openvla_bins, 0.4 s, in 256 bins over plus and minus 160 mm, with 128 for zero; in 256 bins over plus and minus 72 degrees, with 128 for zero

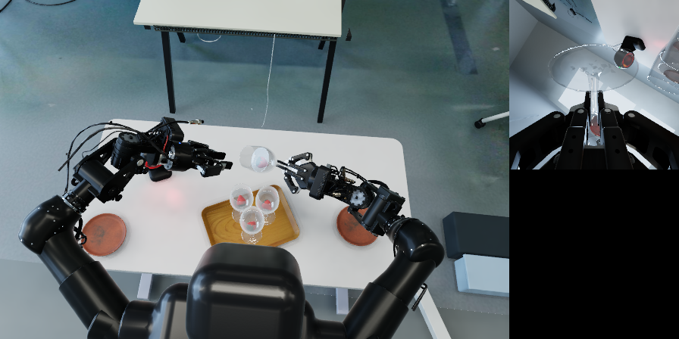R 79 -15 1144, -79 -35 50, -33 93 13, 10. L -81 -24 1023, 81 7 58, 45 57 -69, 44. Camera 1293, 2 -45 -89

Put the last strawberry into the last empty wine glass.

113 120 132 124 107 144 1 87 118 131 131 124 108 129
